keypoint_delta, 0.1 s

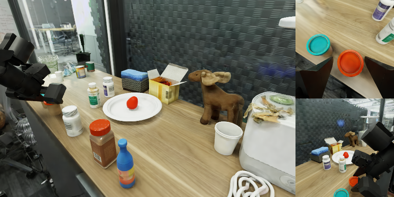R -341 255 501, 15 77 63, 97 0 -23, 66. Camera 308, 0 45 90, 100 1 0

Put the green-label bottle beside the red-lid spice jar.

R501494499495500501504500500
